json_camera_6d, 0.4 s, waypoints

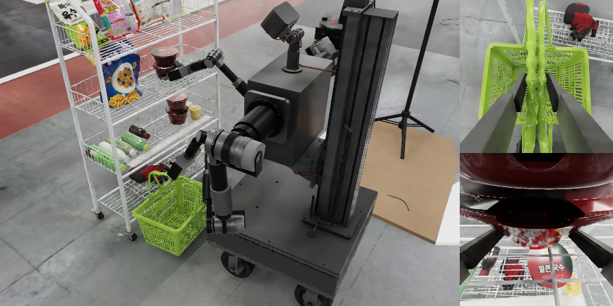R -293 -384 2065, -69 6 72, 62 -45 64, 82. L -241 108 1812, -44 59 68, 45 -51 73, 22. Base. Camera 1505, 0 -83 -56
{"right": {"position": [-0.293, -0.384, 2.065], "rotation": [-0.359, -0.893, -0.272, 0.623, -0.446, 0.642], "gripper": 0.082}, "left": {"position": [-0.241, 0.108, 1.812], "rotation": [-0.777, -0.628, 0.044, 0.453, -0.509, 0.732], "gripper": 0.022}, "base": [0.000, 0.000, 0.000]}

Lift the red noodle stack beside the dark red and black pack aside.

{"right": {"position": [-0.294, -0.383, 2.066], "rotation": [-0.381, -0.892, -0.243, 0.623, -0.442, 0.645], "gripper": 0.082}, "left": {"position": [-0.241, 0.108, 1.812], "rotation": [-0.777, -0.628, 0.044, 0.453, -0.509, 0.732], "gripper": 0.016}, "base": [0.000, 0.000, 0.000]}
